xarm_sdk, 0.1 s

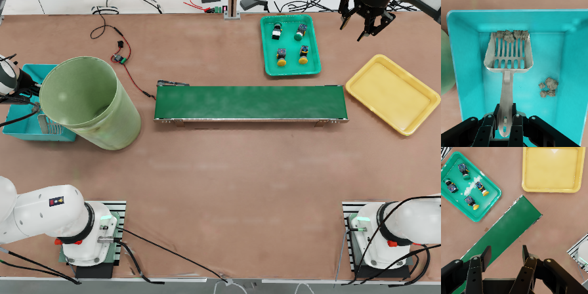R 494 -328 433, 0 0 -100, -71 -70 0, 55. L 474 746 127, 11 -2 -99, 3 100 -2, 23. Camera -47 29 1034, 32 2 -95, 0 -100 -2
right.set_servo_cartesian([494.0, -327.5, 432.8, 179.8, 0.0, -45.4])
right.set_gripper_position(529)
left.set_servo_cartesian([474.4, 746.1, 127.3, -178.8, 6.4, 178.4])
left.set_gripper_position(216)

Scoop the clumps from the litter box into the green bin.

right.set_servo_cartesian([494.0, -327.3, 432.6, 179.8, 0.0, -45.3])
right.set_gripper_position(526)
left.set_servo_cartesian([464.6, 749.8, 137.9, -179.7, 5.5, 178.0])
left.set_gripper_position(3)
